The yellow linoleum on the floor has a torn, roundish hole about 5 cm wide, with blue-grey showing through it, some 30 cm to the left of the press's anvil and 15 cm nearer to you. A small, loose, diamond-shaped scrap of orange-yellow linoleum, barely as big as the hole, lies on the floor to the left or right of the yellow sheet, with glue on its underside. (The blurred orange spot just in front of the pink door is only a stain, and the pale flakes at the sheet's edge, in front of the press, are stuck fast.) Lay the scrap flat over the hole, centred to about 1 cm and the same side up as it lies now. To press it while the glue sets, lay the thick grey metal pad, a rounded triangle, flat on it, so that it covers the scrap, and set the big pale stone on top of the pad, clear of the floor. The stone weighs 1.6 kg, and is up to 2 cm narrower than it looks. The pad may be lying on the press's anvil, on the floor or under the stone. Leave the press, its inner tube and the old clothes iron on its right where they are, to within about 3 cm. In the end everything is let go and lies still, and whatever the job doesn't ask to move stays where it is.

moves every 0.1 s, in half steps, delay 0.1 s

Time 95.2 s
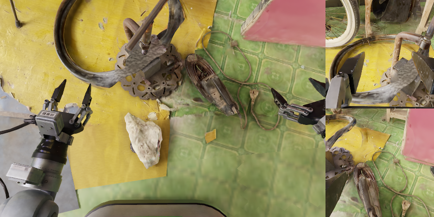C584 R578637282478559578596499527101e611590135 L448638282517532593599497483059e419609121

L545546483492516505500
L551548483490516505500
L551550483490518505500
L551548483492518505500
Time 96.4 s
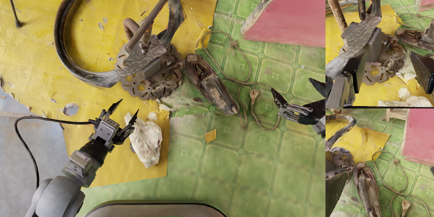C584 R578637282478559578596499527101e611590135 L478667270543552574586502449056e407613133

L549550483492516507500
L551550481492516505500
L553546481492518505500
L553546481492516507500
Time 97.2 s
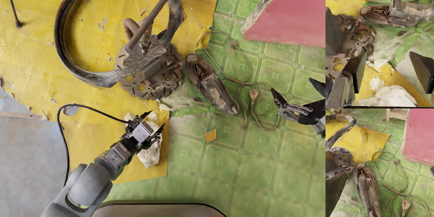C584 R578637282478559578596499527101e611590135 L500686263552564556572502430056e409620146

L563536484494512506500
L563534482494512506500
L561536482496512508500
L563534482496512508500
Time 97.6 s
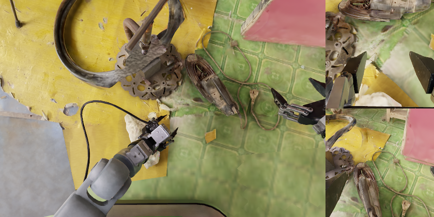C584 R578637282478559578596499527101e611590135 L512693259553569549566503425056e415624152

L561536482494512508500
L561534482494512508500
L561536482496512508500
L563536482496514508500
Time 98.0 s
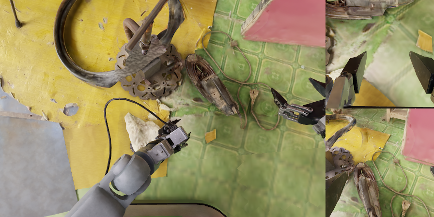C584 R578637282478559578596499527101e611590135 L524701255553574542559503419056e421628159

L561538480494514508500e529514550
L561536484494512508500e529512550
L559536484496512508500
L561536482496512508500
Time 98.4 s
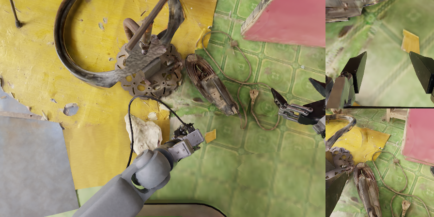C584 R578637282478559578596499527101e611590135 L537708251553578534551503414056e428631167

L553536481494512508500
L535522488496508504500
L522522495498506504500
L524528494498506504500e512502535
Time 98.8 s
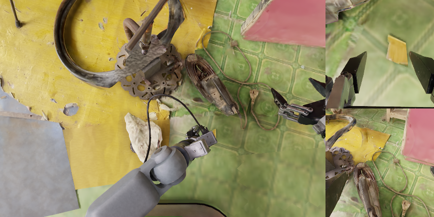C584 R578637282478559578596499527101e611590135 L546714248552581527545501411056e435632174

L526524494e512500537
L516516497500504504500
L512514495
L514512499
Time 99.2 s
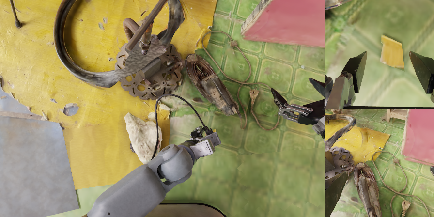C584 R578637282478559578596499527101e611590135 L550718247550583525543501410056e437633179

L510514497500502502500
L510512499e500498526
L508508501e494498528
L502512502
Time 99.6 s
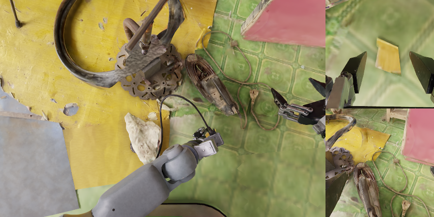C584 R578637282478559578596499527101e611590135 L552720246550583524542501409056e439633181

L500516500
L500510500
hold
L504498500e495498514
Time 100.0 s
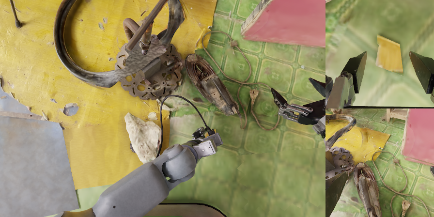C584 R578637282478559578596499527101e611590135 L552723246550583524542501409056e439632183

Le495498514
hold
hold
hold
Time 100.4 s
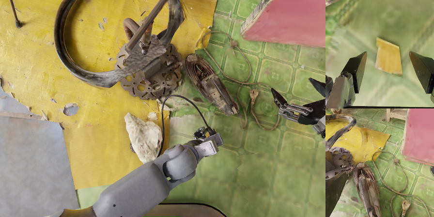C584 R578637282478559578596499527101e611590135 L553722246550583524542502409056e438632184

hold
hold
hold
hold
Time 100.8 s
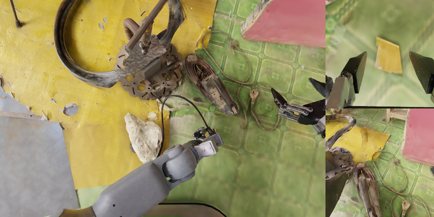C584 R578637282478559578596499527101e611590135 L552722246550583524542501409056e438632184

L500504500
L500510500
L500512500
L502512500e499498520
